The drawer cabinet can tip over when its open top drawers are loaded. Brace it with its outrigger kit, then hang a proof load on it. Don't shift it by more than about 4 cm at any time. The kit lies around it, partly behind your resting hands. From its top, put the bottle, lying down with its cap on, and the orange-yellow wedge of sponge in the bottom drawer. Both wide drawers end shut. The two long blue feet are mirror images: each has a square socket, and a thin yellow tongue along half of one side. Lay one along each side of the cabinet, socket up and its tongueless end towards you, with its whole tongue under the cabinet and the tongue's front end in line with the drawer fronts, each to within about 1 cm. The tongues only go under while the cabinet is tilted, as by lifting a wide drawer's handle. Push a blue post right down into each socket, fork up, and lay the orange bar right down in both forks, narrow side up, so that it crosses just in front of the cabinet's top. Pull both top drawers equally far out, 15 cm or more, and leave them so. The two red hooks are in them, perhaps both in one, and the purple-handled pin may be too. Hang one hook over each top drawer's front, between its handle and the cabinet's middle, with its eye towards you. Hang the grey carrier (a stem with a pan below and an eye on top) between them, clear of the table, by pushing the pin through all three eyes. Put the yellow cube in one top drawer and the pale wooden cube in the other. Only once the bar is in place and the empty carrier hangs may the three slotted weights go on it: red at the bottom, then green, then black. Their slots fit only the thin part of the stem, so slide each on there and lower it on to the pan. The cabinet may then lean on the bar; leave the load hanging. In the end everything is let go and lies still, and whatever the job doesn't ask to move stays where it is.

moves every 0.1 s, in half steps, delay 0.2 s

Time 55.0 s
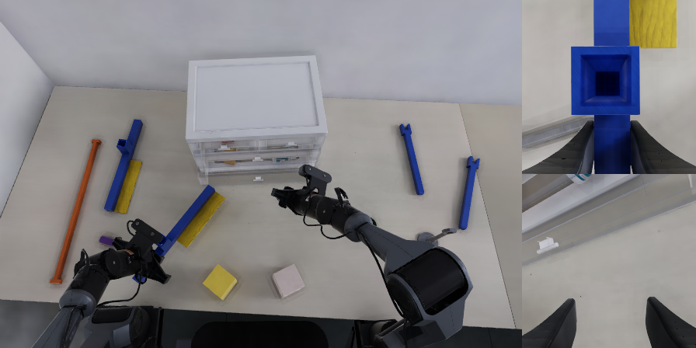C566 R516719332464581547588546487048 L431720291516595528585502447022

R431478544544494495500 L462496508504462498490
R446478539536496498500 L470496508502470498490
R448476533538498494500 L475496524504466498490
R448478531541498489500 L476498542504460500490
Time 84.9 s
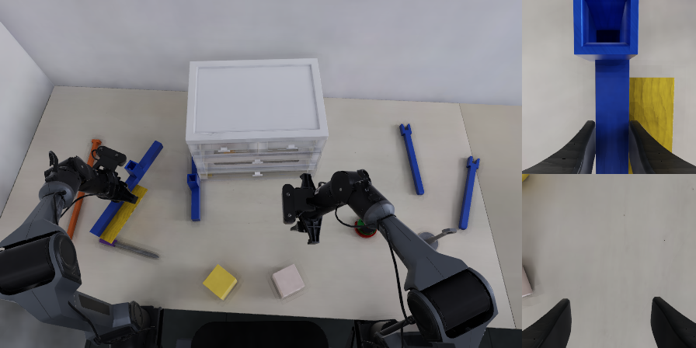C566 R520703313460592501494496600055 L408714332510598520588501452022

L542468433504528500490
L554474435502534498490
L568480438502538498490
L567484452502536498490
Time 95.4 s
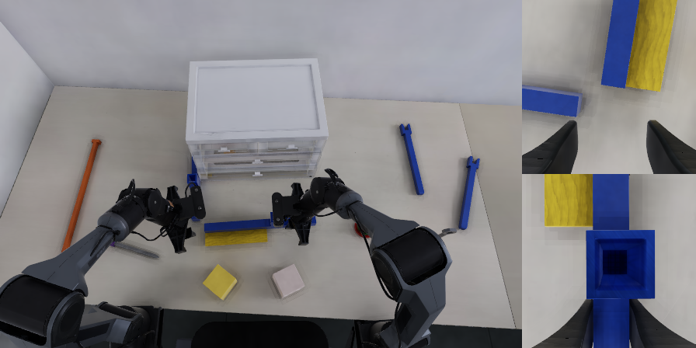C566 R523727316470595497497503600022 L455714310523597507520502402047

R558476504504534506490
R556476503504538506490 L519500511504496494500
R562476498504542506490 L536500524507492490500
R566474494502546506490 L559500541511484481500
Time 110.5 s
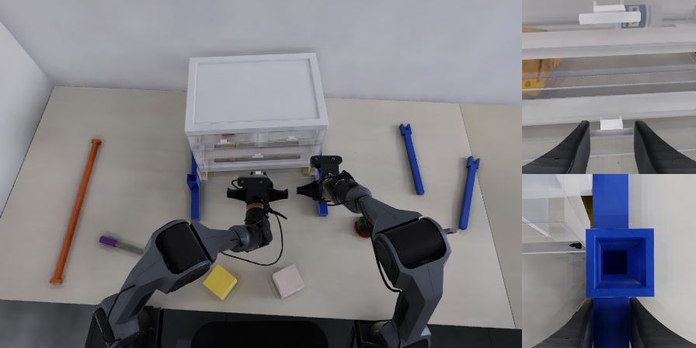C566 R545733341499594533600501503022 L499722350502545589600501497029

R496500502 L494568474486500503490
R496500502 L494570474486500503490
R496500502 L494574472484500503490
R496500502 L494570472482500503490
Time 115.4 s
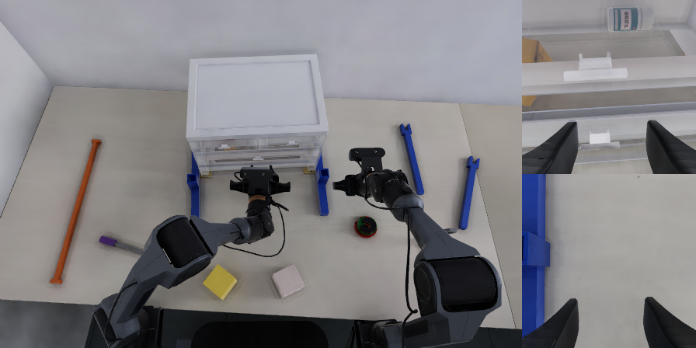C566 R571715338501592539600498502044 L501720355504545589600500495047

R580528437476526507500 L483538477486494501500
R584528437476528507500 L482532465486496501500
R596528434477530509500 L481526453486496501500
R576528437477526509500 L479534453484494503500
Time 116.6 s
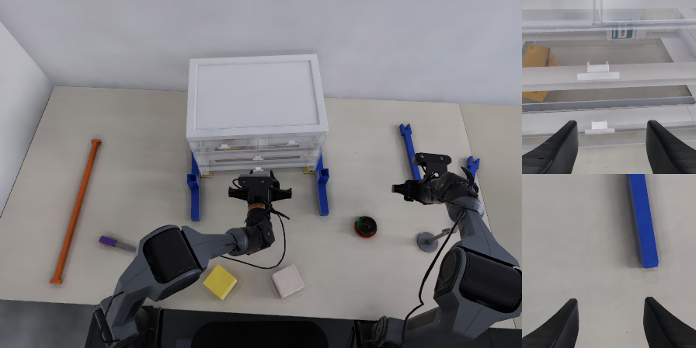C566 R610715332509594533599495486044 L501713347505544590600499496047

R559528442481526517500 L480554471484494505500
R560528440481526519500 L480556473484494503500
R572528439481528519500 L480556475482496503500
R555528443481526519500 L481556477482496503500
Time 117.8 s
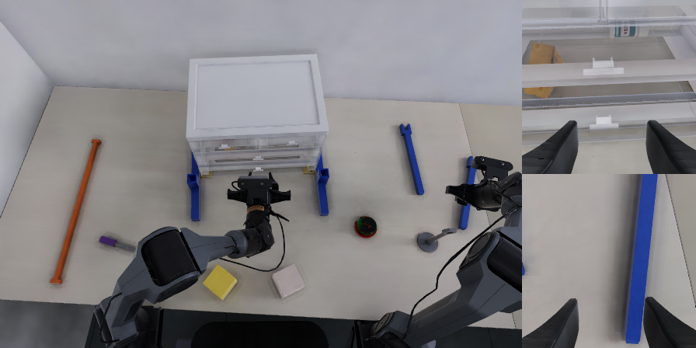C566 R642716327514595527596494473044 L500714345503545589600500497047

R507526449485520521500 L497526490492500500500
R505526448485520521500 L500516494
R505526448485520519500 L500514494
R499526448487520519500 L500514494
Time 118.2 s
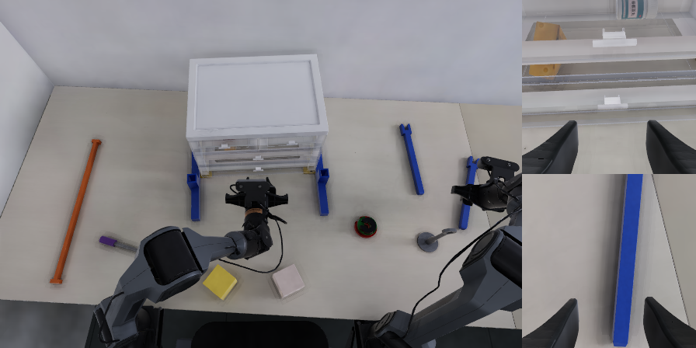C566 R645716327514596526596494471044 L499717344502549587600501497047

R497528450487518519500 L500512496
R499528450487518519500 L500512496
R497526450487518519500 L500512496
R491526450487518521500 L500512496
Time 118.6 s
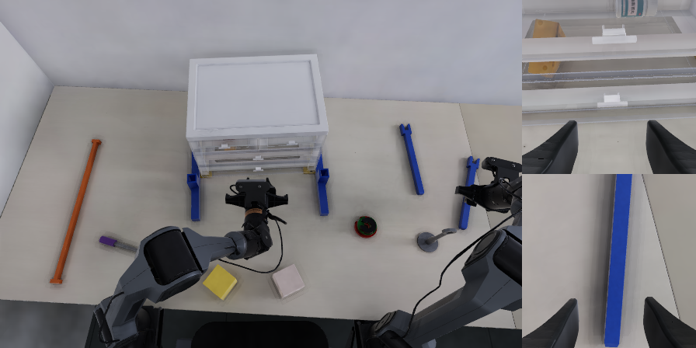C566 R648716326514596526595494470044 L499718344502549587600500497047

R487526451487518521500 L500512496
R485526453487518521500 L500512496
R485526453487518519500 L500510496
R485526453487518519500 L500510496
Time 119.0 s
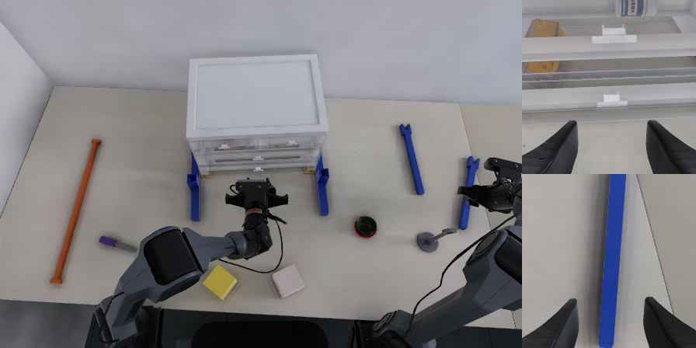C566 R648716326514596525595494470044 L499718344502549587600500497047

R485526453487518521500 L500510496
R485526453487518521500 L500510496
R485526453487518519500 L500510496
R485526453487518519500 L500508498
R485526453487518519500 L500506498
R485526453487518519500
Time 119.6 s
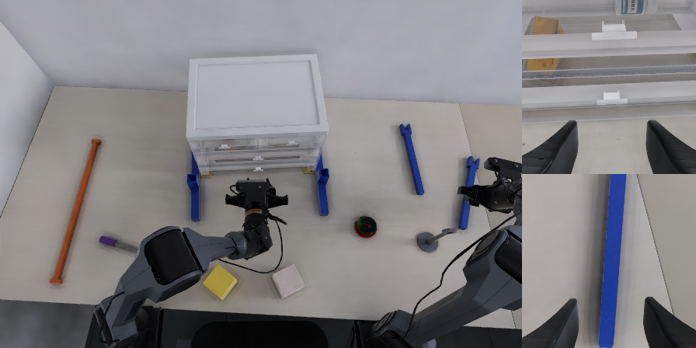C566 R648716326514596525595494470044 L499719344502550587600500497047

R485526453487518519500
R485526453487518519500
R485526453487518519500
R485524459489516517500
R486520469491512513500
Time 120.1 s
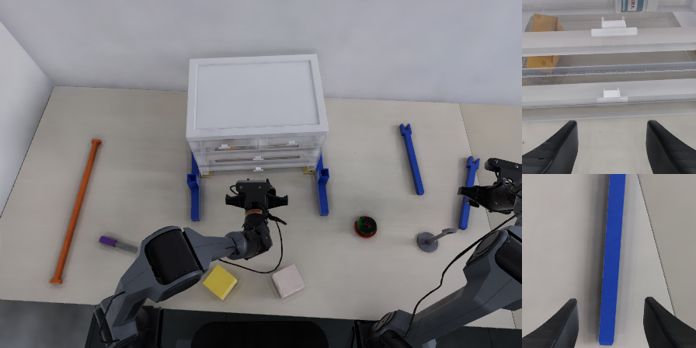C566 R648716324512596523595496468044 L499719344502550587600500497047

R491512483494506508500
R493508488496504506500
R493506490498504504500
R496506492
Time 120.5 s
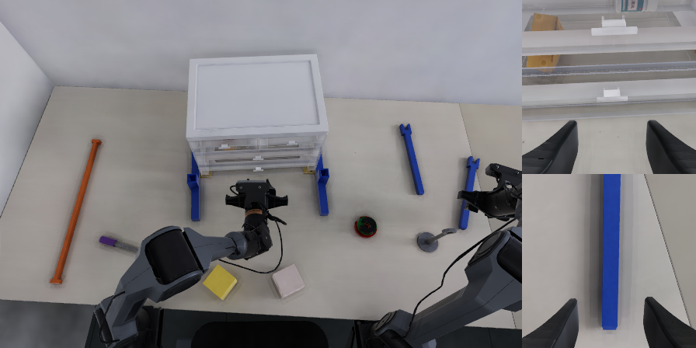C566 R647718321509598520593499465044 L499719344502550587600500497047

R496504492
R496504494
R496504494
R496502494
R472502498500500504511
R448502501500498504511
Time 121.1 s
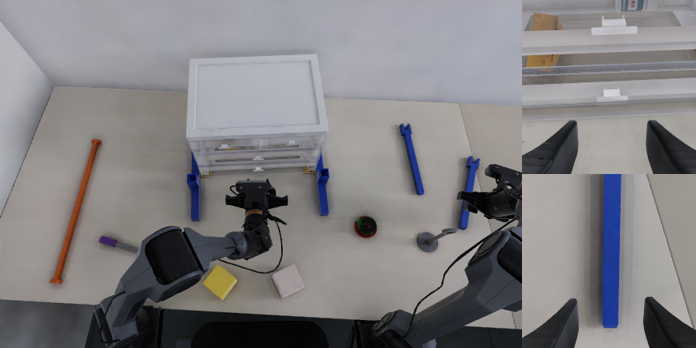C566 R647719321509598520593499464044 L499719344502550587600500497047

R424500509502494502506
R411494517506492500500
R411492519506492500500
R411492519506492500500
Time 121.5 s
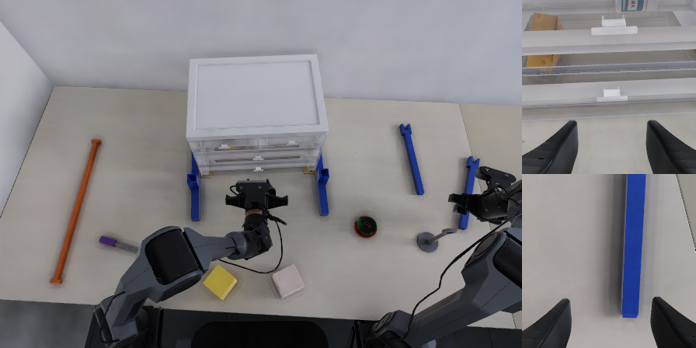C566 R638720320507598519595500468055 L499719344502550587600500497047

R409492520508494502500
R407494518508494502500
R433494514506496502500
R433494514506496502500
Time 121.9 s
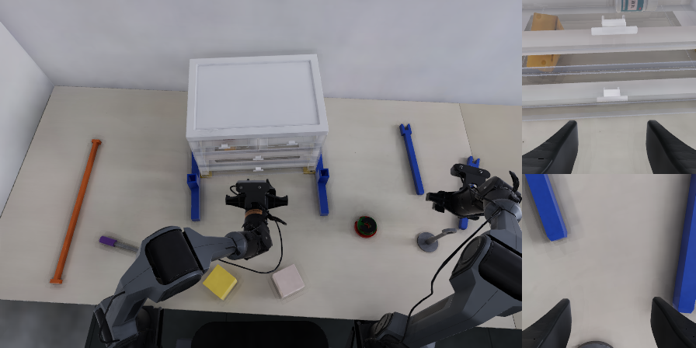C566 R624720323506598521597500474055 L499719344502550587600500497047

R425492515506496502500
R413492515506496502500
R433494512506496502500
R433494512506496500500
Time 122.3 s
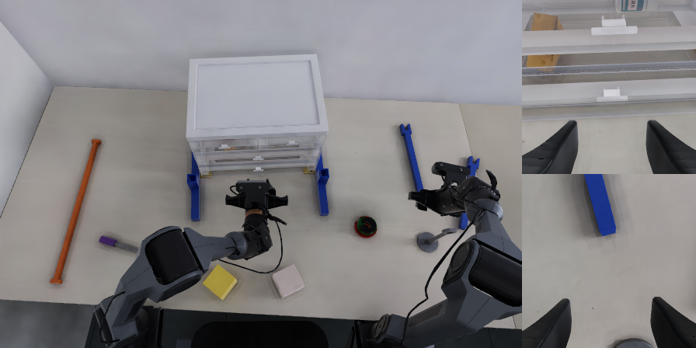C566 R612719325505597523598500478055 L499719344502550587600500497047

R427494511506494500500
R413494513506494500500
R434494510504496500500
R436494510504496500500
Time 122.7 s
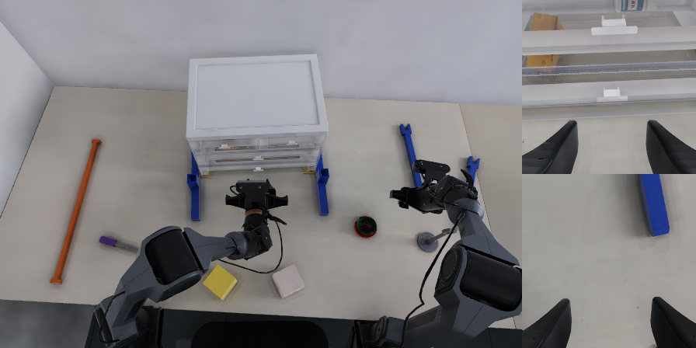C566 R600719327504597526598501483055 L499719343502550587600500497047

R430494510504494500500
R415494511506492500500
R434494508504494502500
R436494508504494502500
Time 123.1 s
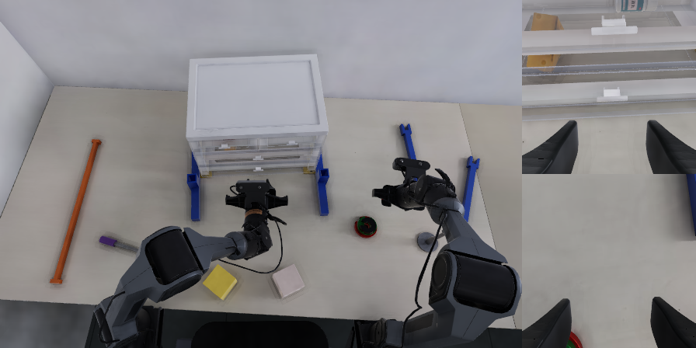C566 R589719329503596527599500487055 L499719343502550587600500497047

R430494508504494502500
R415492511506494500500
R434494506506496500500
R434494506506496500500
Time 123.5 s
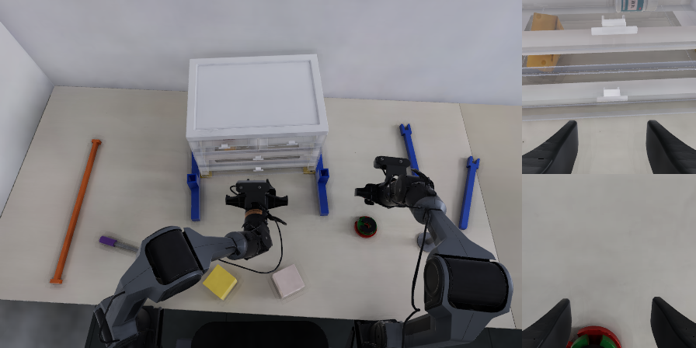C566 R578719331502596528600501492055 L499719343502550587600500497047

R430494508504494502500
R415492511504492502500
R434492510504494502500
R438496510504494500500
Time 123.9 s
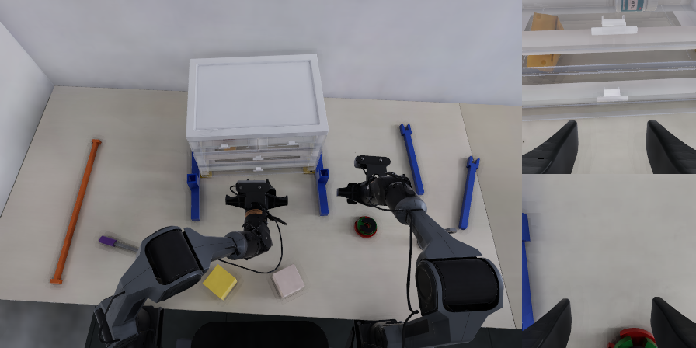C566 R566718332501595531600501496055 L499719343502550587600500497047

R442498510
R440498510502496500500
R444498509502496502500
R464500504
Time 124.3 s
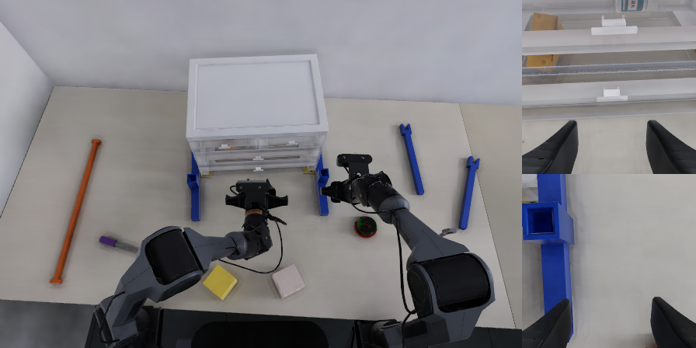C566 R557717334500594533600500500055 L499719343502550586600500497047

R470500502500498500500
R474500502
R474500502
R476500501500498500500
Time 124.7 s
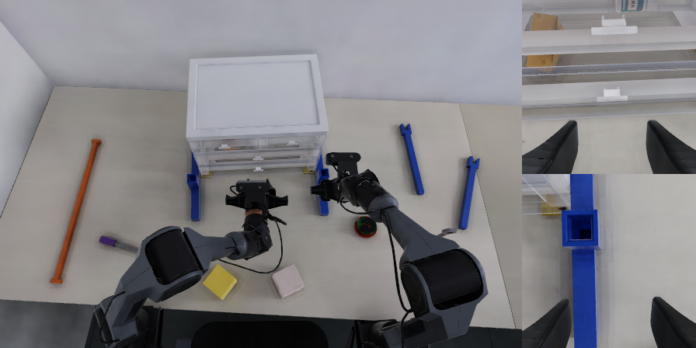C566 R551717335499594534600501502055 L499719343502550586600500497047

R478500499
R480500499
R482500499
R484502499498500500500
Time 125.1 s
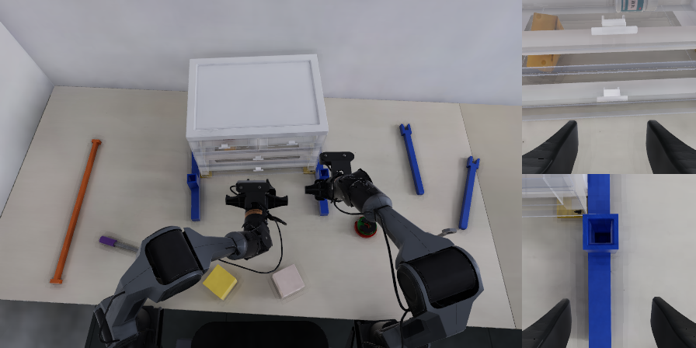C566 R548717336498594534600501504055 L499719343502550586600500497047

R490502499
R494502496
R496500496
R496502496
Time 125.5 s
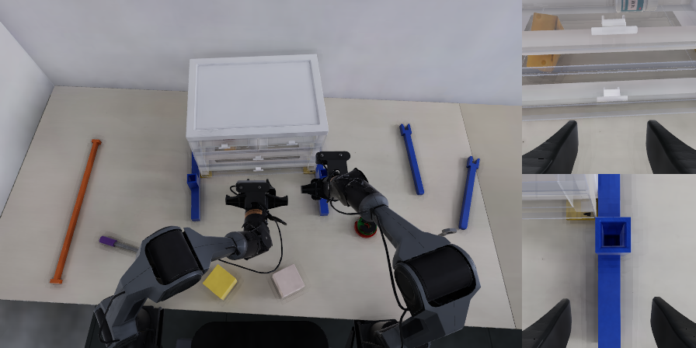C566 R546717336498594535600501504055 L499719343502550586600500497047

R498500496
R498502496
R498500496
R498502496
R498500496
R498500496
R498500496
R498502496
R498500496
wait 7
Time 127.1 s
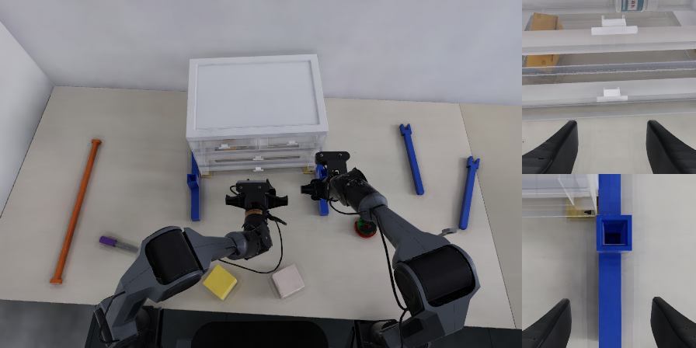C566 R546717336498594534600501504055 L499719343502550586600500497047

hold
R499522510 L501508516
R499544520 L502514530
R498558526 L503520546
R498558530 L506516558
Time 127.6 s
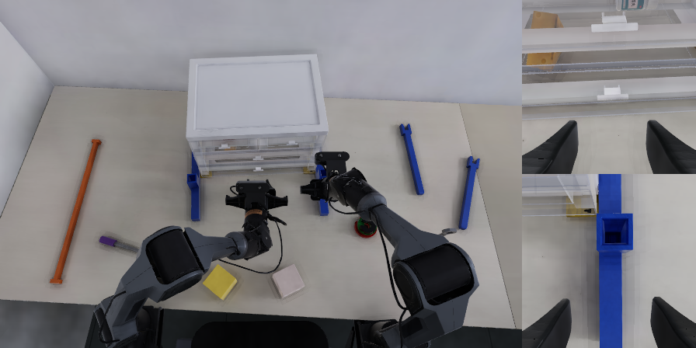C566 R546720336498595532600500504055 L499721344502551586600501497047

R498550530 L508512558504500498500
R500542528 L509508552
R501530524 L508502540
R503522520 L508498532
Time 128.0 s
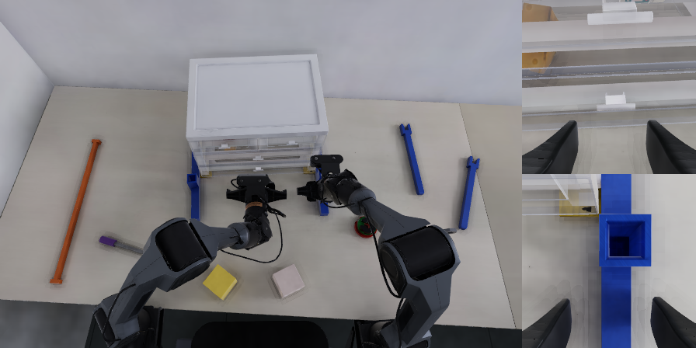C566 R545730339498595532600500504055 L498725351501551586600501498047

R505510514 L507494522
R507504512 L505492516
R507500510504500500460 L505490512
R507500510504500500460 L505490512
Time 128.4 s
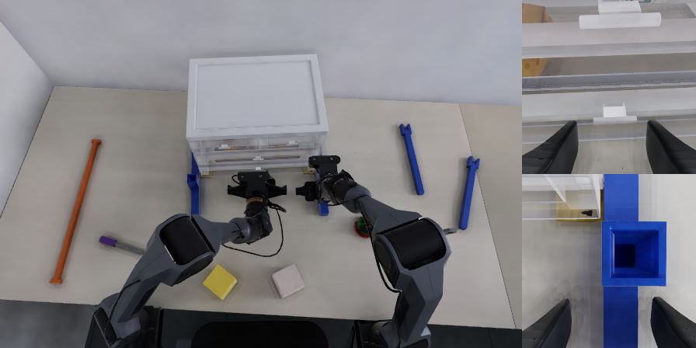C566 R544732340498595532600500505055 L499726354501551586600501498047

R506500508504500500460 L505490512
R500498508504500502479 L505490512
R500498506504500502479 L505490512
R498498506504498502479 L505490512
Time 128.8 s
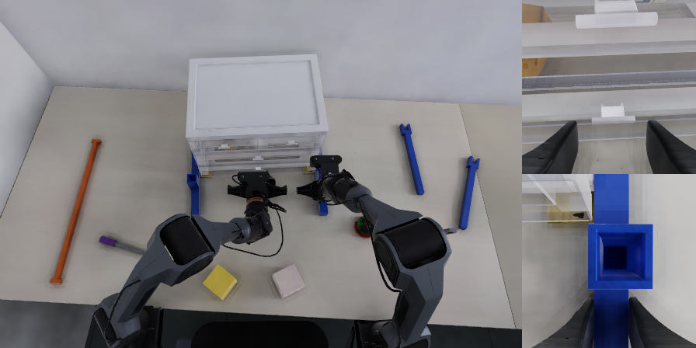C566 R546733341499595532600500503022 L499726354501551586600501498047

R498498506 L505492510504502500460
R498498506 L502492508504502500460
R498498506 L502492508504500500467
R498498506 L502492508502500500471
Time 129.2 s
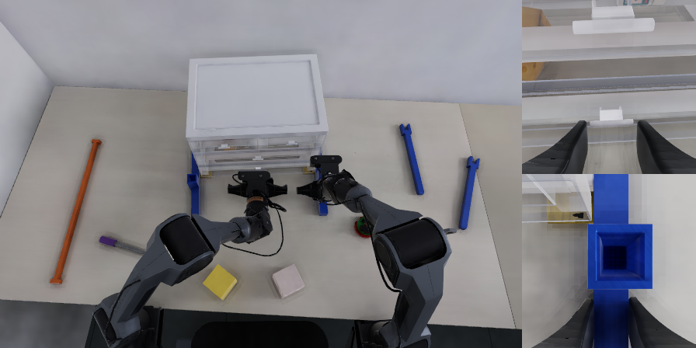C566 R546733341499595532600500503022 L499726354502551586600501498029

R498498506 L502492508502500500471
R498498506 L502492508502500500471
R498498506 L502492508
R498498506 L502492508
R498498506 L502492508
R498498506 L502492508
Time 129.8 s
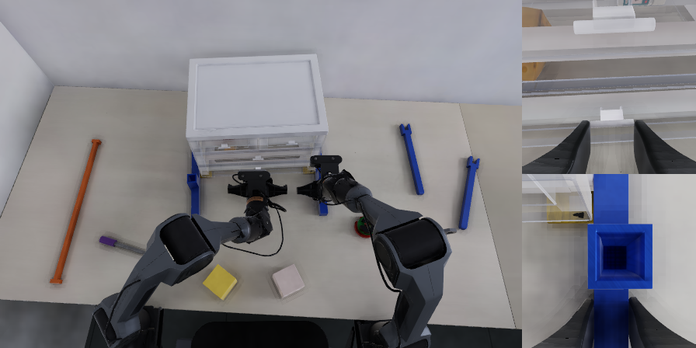C566 R546733341499595532600500503022 L499726354502551586600501498029

R498498506 L503488486
R498498506 L504482462
R498500504 L500458470
R498500504 L501440480
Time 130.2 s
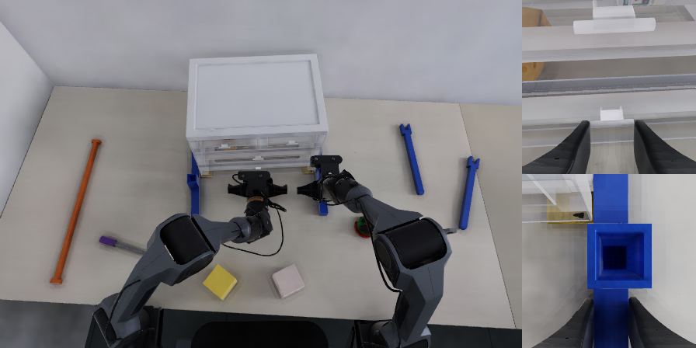C566 R546733341499595533600500503022 L499726353501551586600501498029

R498498504 L500436494
R498498504 L498428504508500500490
R498500504 L499424510510500499490
R498500504 L497420514512500499490
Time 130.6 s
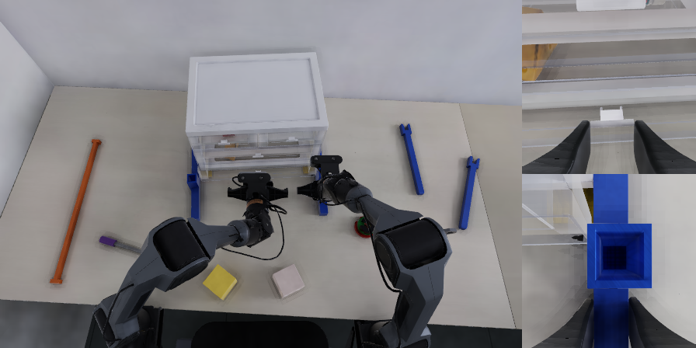C566 R546733341499594533600500503022 L499724350502555583600501498029

R498498504 L497418516514500499490
R498498504 L499422518516500499490
L499420518518498499490
L499418520518498499490
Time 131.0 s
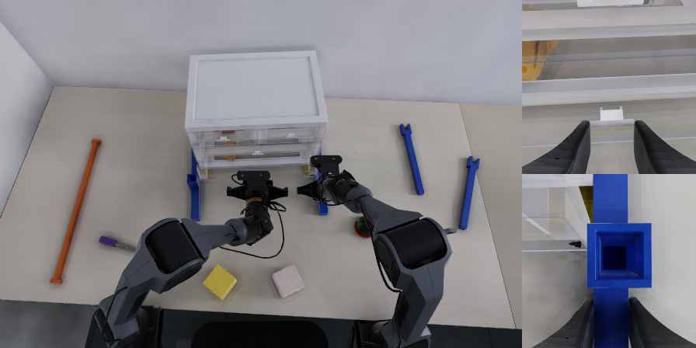C566 R546733341498594533600500504022 L499722349502557582600501497029

L499420520520498501490
L499422522520498501490
R500498508 L499424522520498499490
R501498512 L499424522520498501490
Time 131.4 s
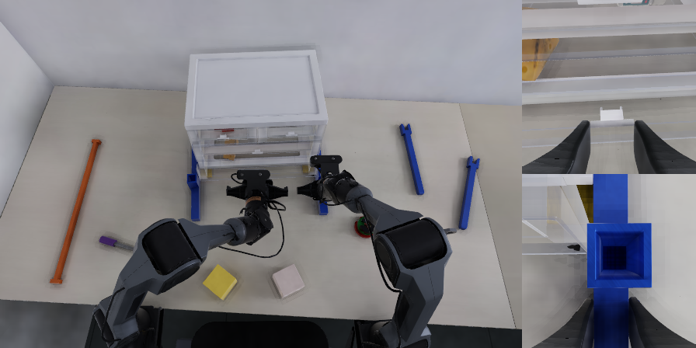C566 R546732341498594533600500504022 L499721349502558581600501497029

R501496516 L499424522520498501490
R501496516 L499424522522498501490
R501496512 L499426522522498501490
R500496506 L499426522522498499490
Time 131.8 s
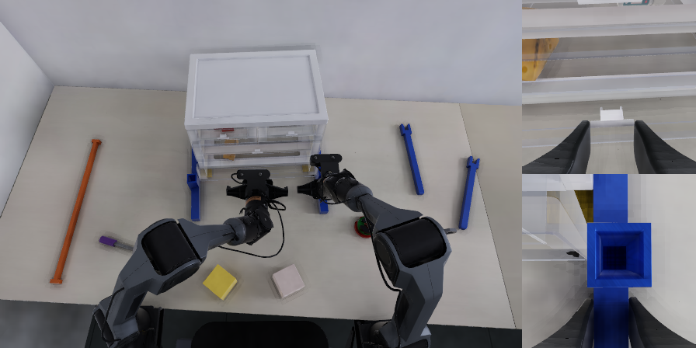C566 R546733343498594534600500505022 L499721349502558581600501497029

R500496504 L499426522522498499490
R500496502 L499426522522498499490
R500496502 L499426522522498499490
R500496502 L499426522522498499490
R500496502 L499430522520498499490
